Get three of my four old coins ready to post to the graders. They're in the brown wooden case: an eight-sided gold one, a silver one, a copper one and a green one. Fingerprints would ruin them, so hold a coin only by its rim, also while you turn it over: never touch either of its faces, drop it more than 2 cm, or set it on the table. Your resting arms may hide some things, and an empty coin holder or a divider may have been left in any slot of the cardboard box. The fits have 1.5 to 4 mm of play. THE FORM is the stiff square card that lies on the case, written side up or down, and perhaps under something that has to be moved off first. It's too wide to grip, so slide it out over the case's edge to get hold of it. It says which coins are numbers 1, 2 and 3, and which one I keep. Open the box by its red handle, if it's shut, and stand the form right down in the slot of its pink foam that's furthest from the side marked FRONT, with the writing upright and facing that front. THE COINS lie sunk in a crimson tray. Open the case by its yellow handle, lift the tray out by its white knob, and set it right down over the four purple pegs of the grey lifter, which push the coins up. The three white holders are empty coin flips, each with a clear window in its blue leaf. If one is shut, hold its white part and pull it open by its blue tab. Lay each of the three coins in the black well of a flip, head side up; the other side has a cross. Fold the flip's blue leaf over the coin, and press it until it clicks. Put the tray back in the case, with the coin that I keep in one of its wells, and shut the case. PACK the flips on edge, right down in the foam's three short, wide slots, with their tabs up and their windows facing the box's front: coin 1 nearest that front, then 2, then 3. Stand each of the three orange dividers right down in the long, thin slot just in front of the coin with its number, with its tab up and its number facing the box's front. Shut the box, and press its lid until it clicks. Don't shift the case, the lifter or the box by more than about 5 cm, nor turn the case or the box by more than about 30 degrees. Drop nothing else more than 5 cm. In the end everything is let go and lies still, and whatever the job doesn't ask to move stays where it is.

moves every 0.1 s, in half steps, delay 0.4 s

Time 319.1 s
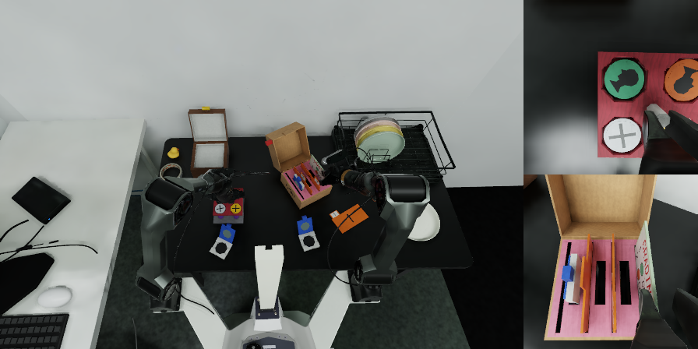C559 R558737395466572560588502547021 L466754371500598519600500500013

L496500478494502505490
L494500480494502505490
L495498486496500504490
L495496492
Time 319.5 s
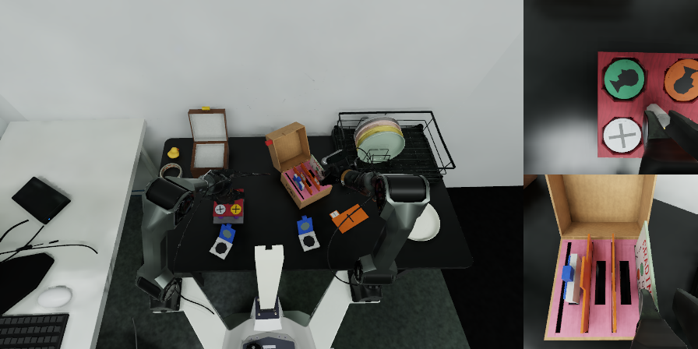C559 R558737395466572560588502547021 L466755371500598519600500500013

L498496496
hold
hold
hold
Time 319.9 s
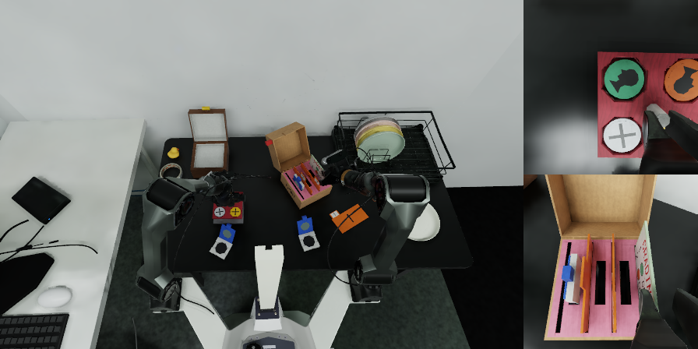C559 R558737395466572560588502547021 L466755369499599516600502499013

hold
L502502500
L502504498498500498490
L502504498
L502506498
L502506498
L502504498
L500508498
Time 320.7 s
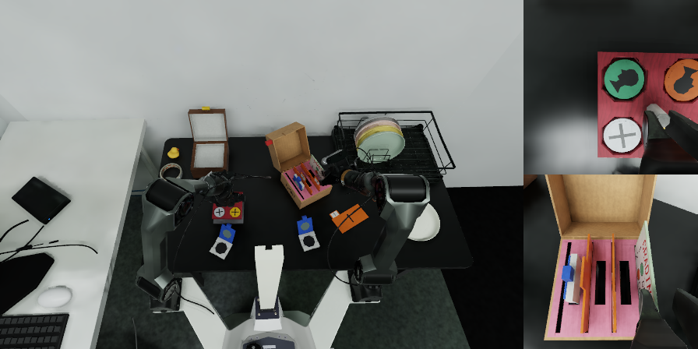C559 R558737395466572560588502547021 L466755368499599516600502499013

L500512498
L500514500
L502518502
L502520502
L502518502
L502514502
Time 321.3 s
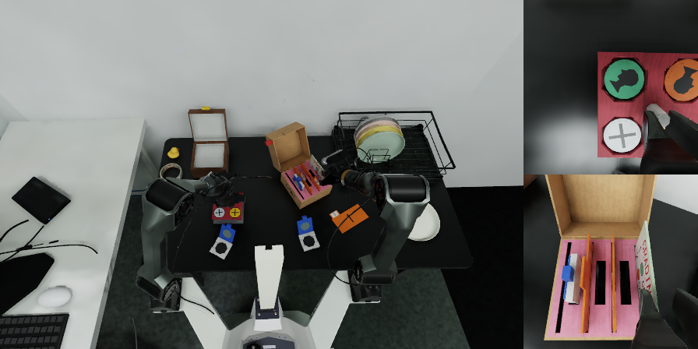C559 R558737395466572560588502547021 L465755368498599516600502499013

L502510502
L502508502
L500508502
L500508502
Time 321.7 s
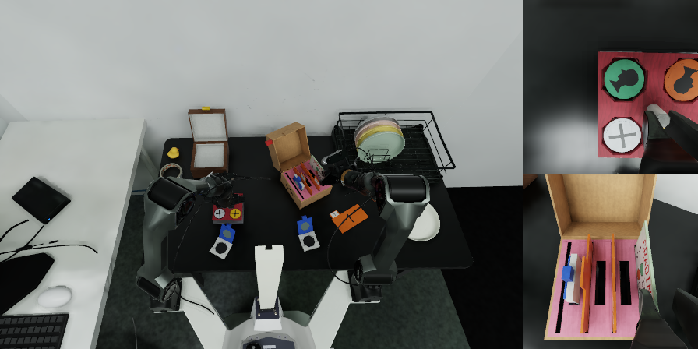C559 R558737395466572560588502547021 L466757368499599516600502499013

L500504502
hold
hold
hold
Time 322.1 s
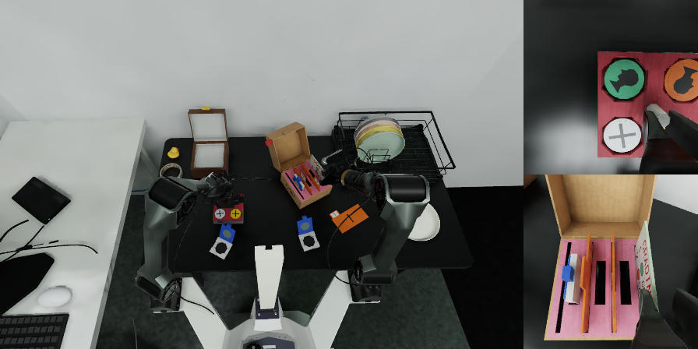C559 R558737395466572560588502547021 L466758368499599516600501499013

L500506500
L500510500
L500514500
L500516500
L500514500
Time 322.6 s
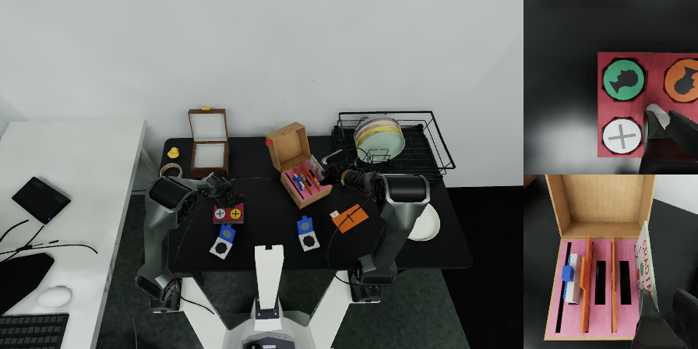C559 R558737395466572560588502547021 L466758368499599516600501499013

L500512500
L500506500
hold
hold
